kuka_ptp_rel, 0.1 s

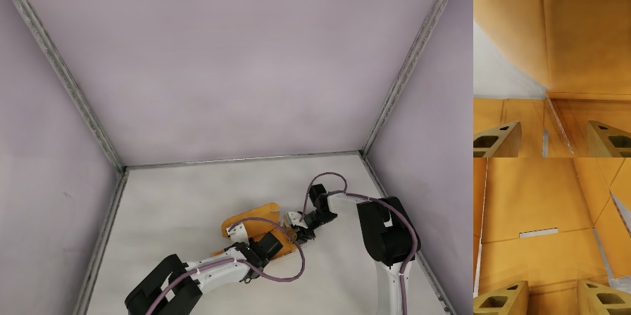R joints 8 126 77 -42 -50 -93, 355 -124 14, -13 76 -64, 99 16 0, 32. L joints -54 109 65 -30 -40 -67, 308 61 54, 64 20 -75, 32 -95 2, 43. Camera -41 63 884, 68 -2 -73, -7 -100 -3

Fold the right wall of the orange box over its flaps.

R: PTP_REL {A1 0.01, A2 0.12, A3 0.21, A4 -0.39, A5 0.01, A6 -0.40}
R: GRIP(31.8)
L: PTP_REL {A1 -0.03, A2 0.03, A3 0.04, A4 -0.07, A5 -0.02, A6 -0.04}
L: GRIP(43.6)
